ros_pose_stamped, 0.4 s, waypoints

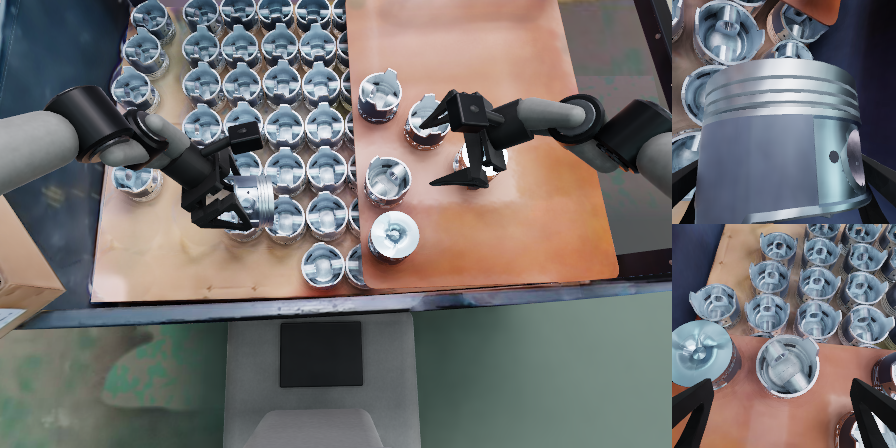R 404 -183 262, -6 74 -67, 99 11 3, 89. L 339 112 215, -33 -53 -78, -84 -22 50, 82. Camera 168 -23 810, 23 -2 -97, -2 -100 2
right_pose: {position: {x: 0.4044, y: -0.1827, z: 0.2624}, orientation: {x: -0.606, y: -0.684, z: -0.283, w: 0.292}}
right_gripper: {position: 0.0887}
left_pose: {position: {x: 0.3389, y: 0.1118, z: 0.2155}, orientation: {x: 0.780, y: -0.532, z: 0.012, w: 0.329}}
left_gripper: {position: 0.0823}

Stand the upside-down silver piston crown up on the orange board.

right_pose: {position: {x: 0.3875, y: -0.1375, z: 0.2766}, orientation: {x: -0.593, y: -0.609, z: -0.368, w: 0.376}}
right_gripper: {position: 0.0900}
left_pose: {position: {x: 0.3668, y: 0.0163, z: 0.2623}, orientation: {x: 0.670, y: -0.554, z: 0.154, w: 0.469}}
left_gripper: {position: 0.0678}
